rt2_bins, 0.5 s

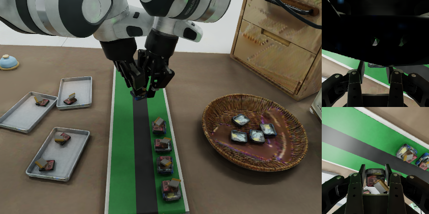R 545 3 108, -15 25 -96, -84 -54 0, 38. L 529 37 128, 13 -20 -97, -84 -54 0, 40. Camera 6 -17 516, 75 -3 -66, -1 -100 3

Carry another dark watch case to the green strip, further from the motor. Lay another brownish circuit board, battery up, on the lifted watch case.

0 125 110 125 129 128 98 254 146 172 129 144 139 145 139
